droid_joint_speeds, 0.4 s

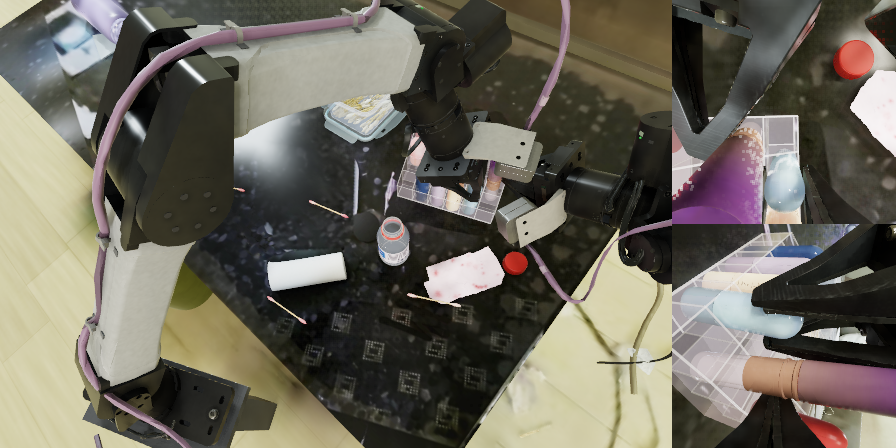R joints 18 117 48 38 -42 -110, 395 -64 67, 40 83 -39, 19 34 92, 0. L joints -35 132 107 -54 25 60, 363 -27 66, -9 -44 -89, -99 14 3, 19. Camera 52 -1 554, 39 26 -88, 28 -95 -15

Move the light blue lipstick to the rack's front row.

[0.00, 0.00, 0.00, 0.00, 0.00, 0.00, 1.00, 0.00, -0.03, 0.06, -0.08, 0.00, 0.00, 0.94]
